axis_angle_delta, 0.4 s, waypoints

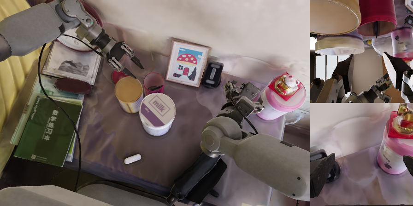R 533 -292 255, 72 -30 -63, -37 -93 1, 92. L 496 88 219, -25 -83 -50, 96 -28 -1, 40. Camera 159 -82 1090, 27 9 -96, 30 -95 0

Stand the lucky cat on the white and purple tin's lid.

right position: 0.2 -5.2 -0.5; rotation: -0.36 -0.91 -0.23 6.2; gripper: 8.6
left position: 1.0 4.7 1.5; rotation: -0.03 -0.51 0.86 1.2; gripper: 6.0
